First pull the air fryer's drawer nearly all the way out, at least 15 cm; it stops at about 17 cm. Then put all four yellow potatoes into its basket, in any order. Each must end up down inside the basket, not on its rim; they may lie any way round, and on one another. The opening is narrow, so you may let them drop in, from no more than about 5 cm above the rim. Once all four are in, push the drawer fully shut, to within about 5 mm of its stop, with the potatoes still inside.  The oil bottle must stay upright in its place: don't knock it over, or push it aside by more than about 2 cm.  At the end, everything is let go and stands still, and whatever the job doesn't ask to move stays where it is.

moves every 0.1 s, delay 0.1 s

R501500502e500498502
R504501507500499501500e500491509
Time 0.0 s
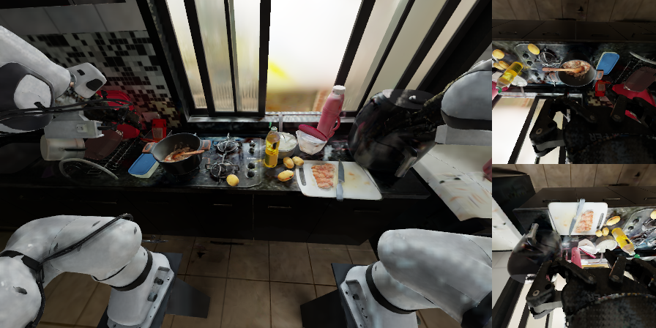C545 R616582358502588548400499507088e588535211 L395578375505587550400503504087e395538223

R509502515499497502500e499481519
R516504523499496504500e499471531
R523506529499496504500e500466541
R531510533500497504500e503465547
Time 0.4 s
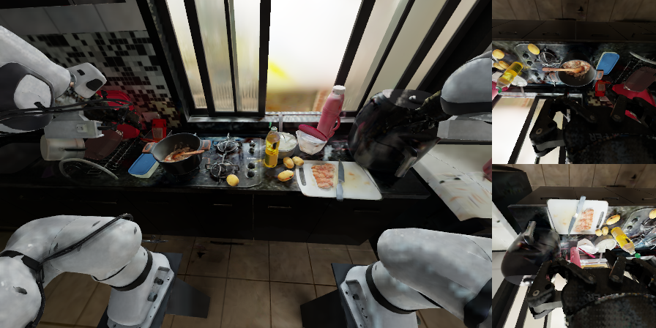C545 R621583364497588547400495503088e588528219 L395578375505587550400503504087e395538223

R539515535500498504500e506466555
R548520536501498503500e509468562
R556526535e513473566
R562533531501500500500e517479568
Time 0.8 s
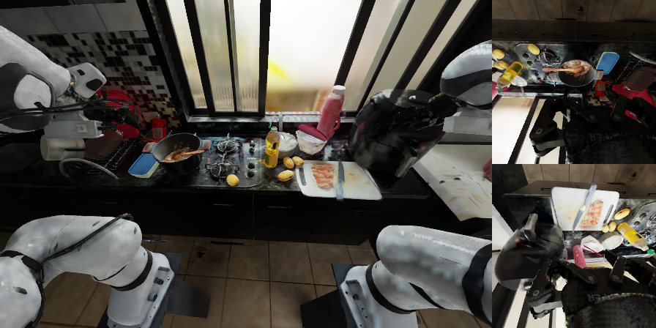C545 R638591377492588547400491501088e592515241 L395578375505587550400503504087e395538223

R567539525500502499500e521486568
R569543518500503498500e523493566
R568544511499502497500e525499560
R563544504499502496500e525504554
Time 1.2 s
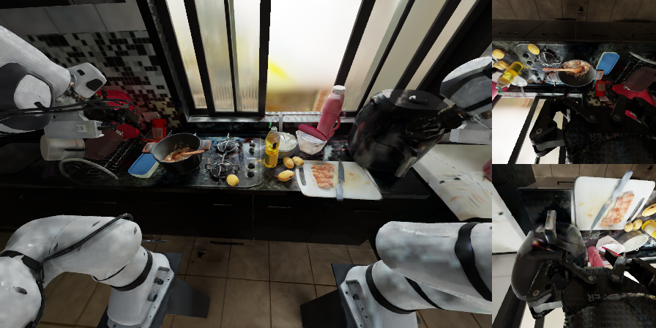C545 R670611386496589546400493504088e602510270 L395578375505587550400503504087e395538223

R556541499498502495500e523507546
R545535496498502496500e519508536
R533526496499502497500e515507526
R519514498e509505514
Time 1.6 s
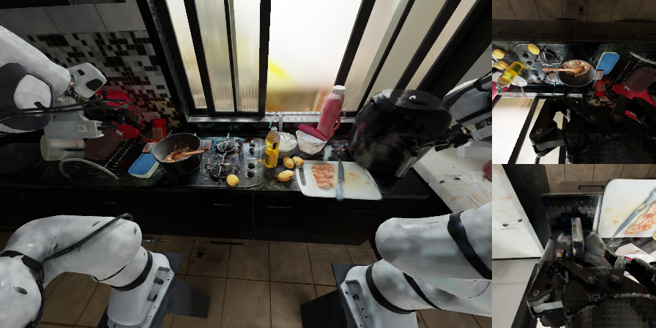C545 R690626383503590543400499508088e609512286 L395578375505587550400503504087e395538223

R507504499e502502505
hold
hold
hold
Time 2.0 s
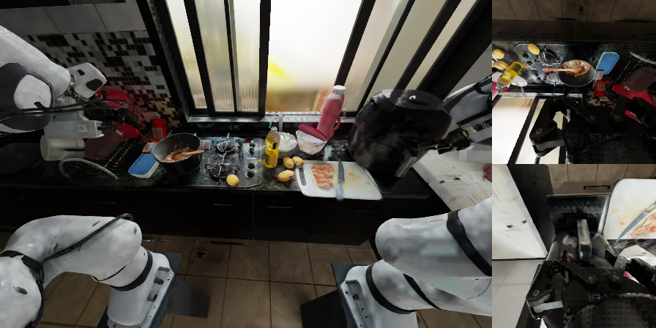C545 R692627383503590544400500508088e611514289 L395578375505587550400503504087e395538223

hold
R499513507499500500490
R499524513499500500490
R500530517500500499492
R502517511
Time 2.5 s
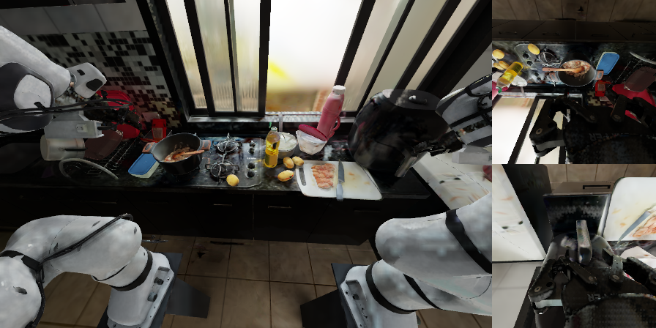C545 R691635387503590543400500508078e613515293 L395578375505587550400503504087e395538223

R501509507501500500490
R500509506500500500490
R500514508500500500492
R502513507
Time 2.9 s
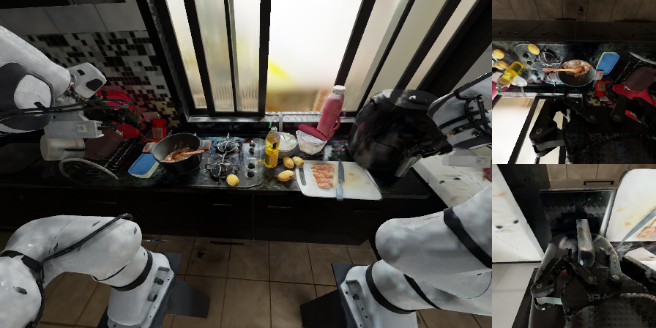C545 R691640389503590543400500508068e615517299 L395578375505587550400503504087e395538223

R502508506
R501507504
R501507505
R501507505
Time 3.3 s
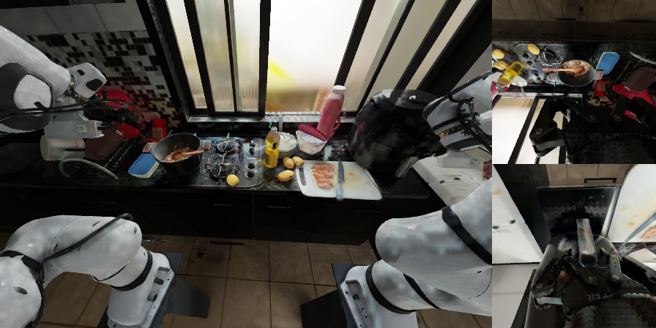C545 R691643391503590543400500508068e616519302 L395578375505587550400503504087e395538223

R501507504
R501505503
R501503502500500500460
R501501502500500500460
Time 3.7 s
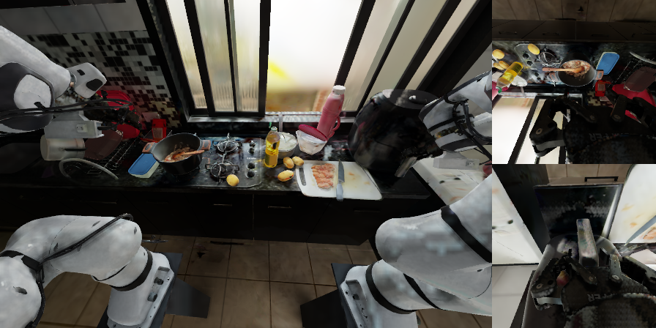C545 R691644392503590543400500508065e617520303 L395578375505587550400503504087e395538223

R501501500500500500460
R501501500500500500460
R501501500500500500460
R504500500500501499461
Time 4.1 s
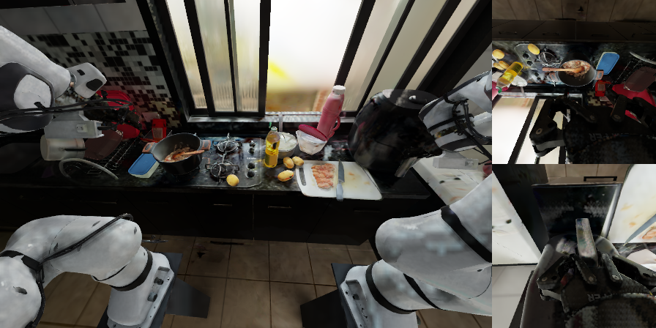C545 R690644392502590543400499507040e617520303 L395578375505587550400503504087e395538223

R503500500500501499461
R503500500500501499461
R503500500
R503500500
R503500500
R503500500
R503500500
R503500500
R503500500
R502500485
R501500470
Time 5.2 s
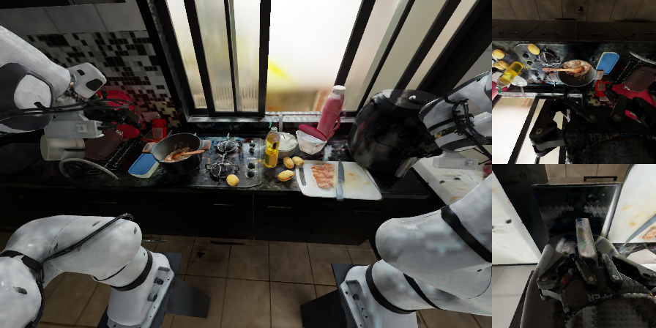C545 R690644392503590543400499507040e616520303 L395578375505587550400503504087e395538223

R500500460
R499500459
R499500462
R499500463
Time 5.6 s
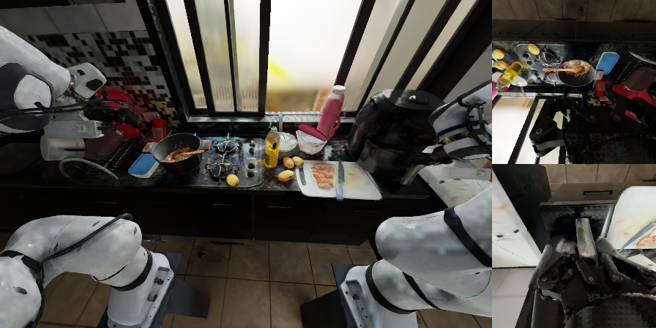C545 R689644377503590544400500508040e614516295 L395578375505587550400503504087e395538223

R499500462
R499500463
R498500465
R499500477
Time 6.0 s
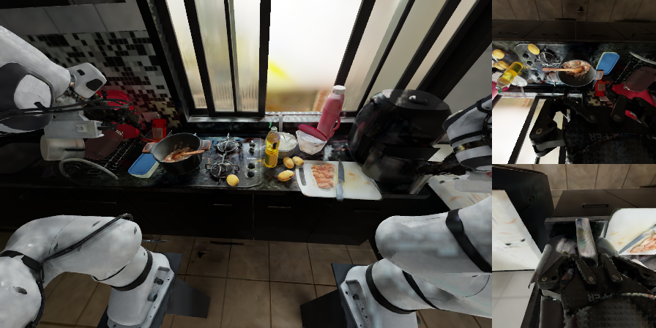C545 R688644365503590544400500508040e612514288 L395578375505587550400503504087e395538223

R499500483
R499499485
R499500480
R499499482
